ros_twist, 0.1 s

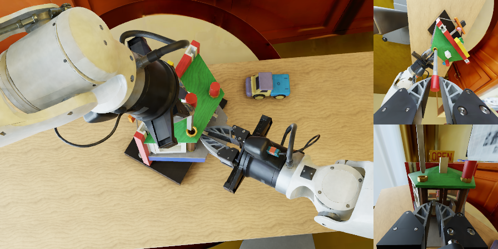R 343 -50 211, 57 78 -26, 81 -59 -1, 6. L 338 -17 418, 10 -49 -86, 98 18 1, 16. Camera 110 14 1064, 29 -4 -96, -12 -99 0

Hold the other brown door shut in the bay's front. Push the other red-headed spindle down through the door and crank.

right_twist: {linear: {x: 0.000, y: 0.000, z: 0.000}, angular: {x: 0.00, y: 0.00, z: 0.00}}
right_gripper: {position: 0.000}
left_twist: {linear: {x: 0.002, y: 0.006, z: -0.011}, angular: {x: 0.02, y: -0.02, z: 0.00}}
left_gripper: {position: 0.000}
